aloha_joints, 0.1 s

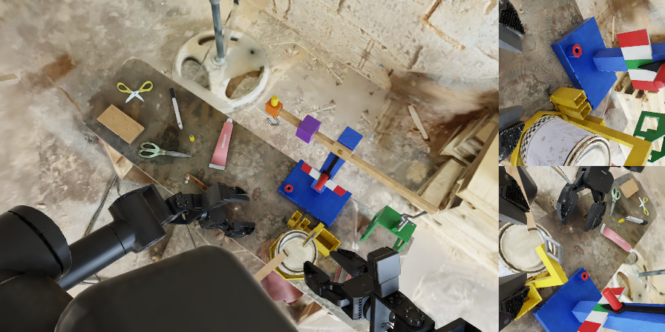R joints -18 -63 50 -128 -60 37 3, 299 -71 224, 22 68 -70, 81 -53 -25, 59. L joints 24 23 -10 -104 2 18 -28, 321 136 86, 55 -55 -63, -67 -74 7, 64. Camera 148 18 995, 29 21 -93, 58 -81 0
[0.415, 0.410, -0.175, -1.815, 0.026, 0.306, -0.491, 0.78, -0.309, -1.106, 0.881, -2.234, -1.044, 0.653, 0.053, 0.71]

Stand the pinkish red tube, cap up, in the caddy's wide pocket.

[0.419, 0.386, -0.149, -1.835, 0.040, 0.361, -0.461, 0.78, -0.417, -1.021, 0.861, -2.202, -1.108, 0.806, 0.076, 0.70]
